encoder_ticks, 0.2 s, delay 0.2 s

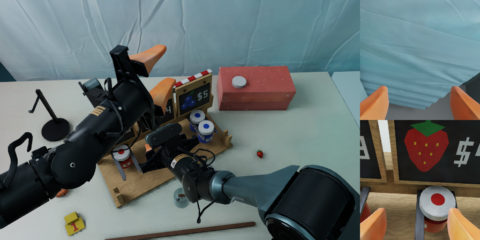R joints 43 109 -47 30 -29 -18, 376 -7 120, 77 41 -49, 48 -88 1, 63. L joints -52 83 -67 -49 -19 -58, 337 -33 427, 81 -59 3, 13 22 97, 62. Camera -13 -46 746, 59 -3 -80, -5 -100 0
2542,3283,1508,2384,1723,1847,63,1453,2988,1285,1490,1832,1384,62

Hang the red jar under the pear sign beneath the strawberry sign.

2667,3290,1451,2649,1715,1675,64,1454,2989,1286,1496,1836,1375,63
